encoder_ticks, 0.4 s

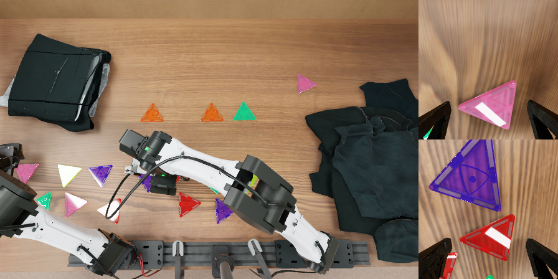R joints 62 131 103 -60 0 -22, 217 139 28, 1 2 -100, 99 -13 1, 85. L joints 54 122 87 -54 0 -40, 228 575 21, 1 0 -100, 100 8 1, 85. Camera 26 28 899, 32 0 -95, -1 -100 0
2749,3540,3220,1364,2045,1801,85,2665,3440,3037,1434,2045,1594,85

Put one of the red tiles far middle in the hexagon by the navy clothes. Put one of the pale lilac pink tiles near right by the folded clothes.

2748,3547,3191,1374,2044,1812,85,2660,3439,3014,1438,2045,1605,85
